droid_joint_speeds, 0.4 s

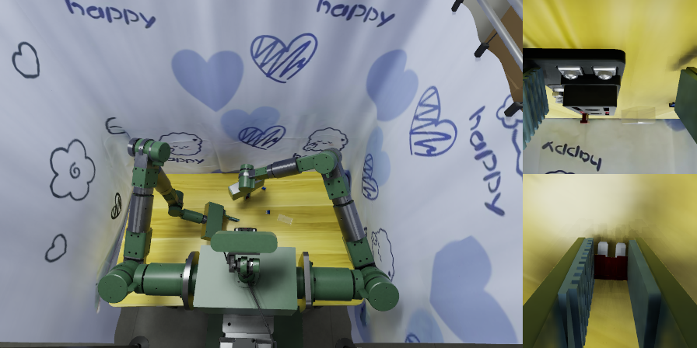R joints -145 -111 153 -86 -54 -55 -122, 435 47 32, 8 7 -99, 52 -85 -1, 18. L joints -34 98 -107 130 -114 45 11, 280 86 22, 0 -80 -60, 100 0 -1, 66. Camera -158 -47 1252, 50 2 -86, 3 -100 -1

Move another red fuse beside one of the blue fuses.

[-0.06, 0.00, -0.08, 0.21, 0.22, -0.17, -0.13, 0.95, 0.00, 0.00, 0.00, 0.00, 0.00, 0.00, 0.00, 0.23]
